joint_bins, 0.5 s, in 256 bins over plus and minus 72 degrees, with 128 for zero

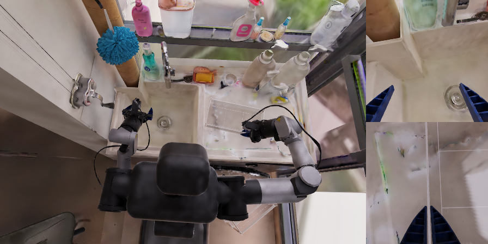R joints -16 -89 21 -90 62 -69 5, 323 -364 57, 7 49 -87, 99 -16 -1, 5. L joints -3 9 5 -137 -167 -80 -85, 433 222 81, 79 -11 -61, -14 -99 -1, 102. Camera -2 -22 1209, 31 0 -95, 6 -100 2

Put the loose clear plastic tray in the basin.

128 128 128 127 128 129 129 0 128 128 128 128 128 128 128 255
